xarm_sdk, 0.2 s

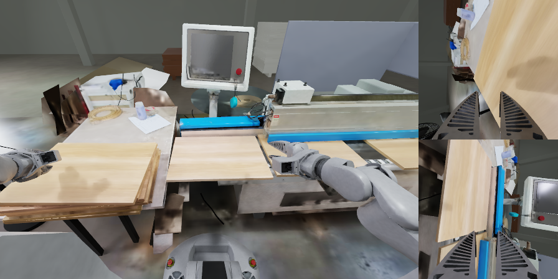R 296 -231 234, 86 19 -47, 46 10 88, 44. L 263 664 200, 71 43 -56, -48 -29 -83, 45. Base. Camera -224 26 665, 81 -1 -59, 0 -100 1
right.set_servo_cartesian([295.9, -231.3, 233.9, 117.8, -0.1, 102.2])
right.set_gripper_position(311)
left.set_servo_cartesian([263.4, 664.2, 200.4, -124.0, -0.3, -58.8])
left.set_gripper_position(315)
base.move(0.0, 0.0, 0.0)

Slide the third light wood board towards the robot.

right.set_servo_cartesian([296.0, -231.3, 234.0, 117.7, 0.0, 102.3])
right.set_gripper_position(324)
left.set_servo_cartesian([261.2, 694.1, 198.2, -124.4, 0.1, -55.9])
left.set_gripper_position(324)
